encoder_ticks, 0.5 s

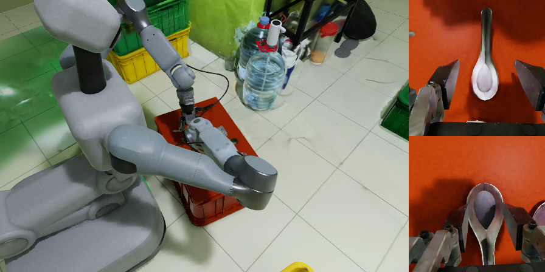R joints 16 43 -84 122 142 6 68, 337 -143 264, 20 -3 -98, -14 -99 0, 36. L joints -38 -54 99 -112 -50 27 30, 318 19 313, -12 -36 -93, -95 31 0, 58. Camera -52 -659 1318, 33 51 -79, 84 -55 0
2227,2539,1093,3441,3667,2112,2819,36,1617,1436,3174,768,1475,2355,2394,58

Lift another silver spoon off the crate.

2236,2539,1075,3441,3667,2116,2803,58,1617,1436,3174,768,1475,2355,2394,58
